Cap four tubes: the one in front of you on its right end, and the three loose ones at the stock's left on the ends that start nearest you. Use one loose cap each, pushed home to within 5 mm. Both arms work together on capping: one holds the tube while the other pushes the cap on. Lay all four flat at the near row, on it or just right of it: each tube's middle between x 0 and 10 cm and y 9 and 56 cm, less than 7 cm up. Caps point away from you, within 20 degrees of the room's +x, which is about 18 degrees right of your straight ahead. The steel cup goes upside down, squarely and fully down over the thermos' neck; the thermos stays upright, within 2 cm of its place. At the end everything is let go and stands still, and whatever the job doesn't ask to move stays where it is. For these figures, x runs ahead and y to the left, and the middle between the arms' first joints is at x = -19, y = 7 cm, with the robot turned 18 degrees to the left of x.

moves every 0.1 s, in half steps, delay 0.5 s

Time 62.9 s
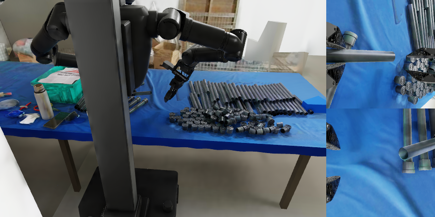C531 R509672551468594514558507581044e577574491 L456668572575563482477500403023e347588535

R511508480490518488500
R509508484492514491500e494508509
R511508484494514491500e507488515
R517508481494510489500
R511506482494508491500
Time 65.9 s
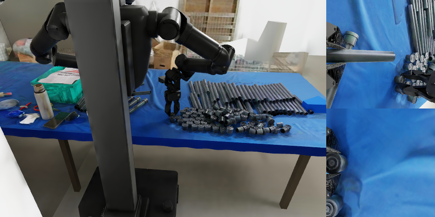C531 R515686535500600500585500552033e570586496 L456668572576563482477500403023e347588534

R488470533519486525490e538436477
R487476531521484525490
R485478527521484527490
R482480526521484529490
R486482521519484527490
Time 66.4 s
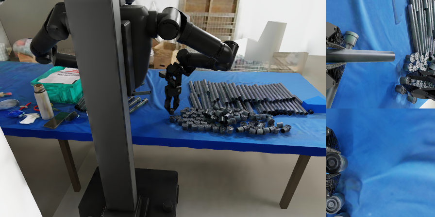C531 R513677538491599505583505556033e574580494 L456668572576563482477500403023e347588534

R486484515517482527490
R489486520519484527490
R491490520519486525490
R489490518517484527490
R488488523519484527490
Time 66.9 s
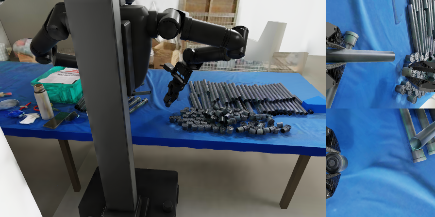C531 R507671548463590522571512569033e581565488 L456668572576563482477500403023e347588534

R491490526519486527490
R486490523519484527490
R489490526519484527490
R486490523519486527490
R486494523519486527490
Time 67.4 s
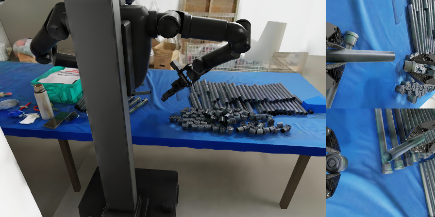C531 R502664556434569531554514583033e581562485 L456668572576563482477500403023e347588534

R492500512511492516490
R490502512513494516490
R481494509516488521490
R487504506511492516490
R492502510510494512490
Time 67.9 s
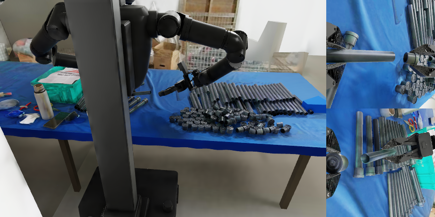C531 R497661561416546529538511592033e578572485 L456668572576563482477500403023e347588534

R489500506513492514490
R487500508513492514490
R493502507508494511490
R494498509508496511490e465540506
R492498510510496512490e459542507
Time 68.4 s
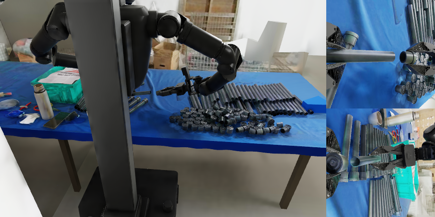C531 R494660563408530527530506595033e571586486 L456668572576563482477500403023e347588534

R495500505506498509490
R501502504
R503496506
R501496504
R501496504
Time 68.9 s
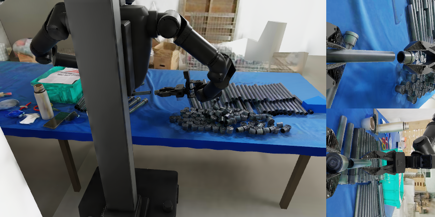C531 R490660563404516522523501597033e563596488 L456668572576563482477500403023e347588534

R500498502
hold
hold
hold
R488500502
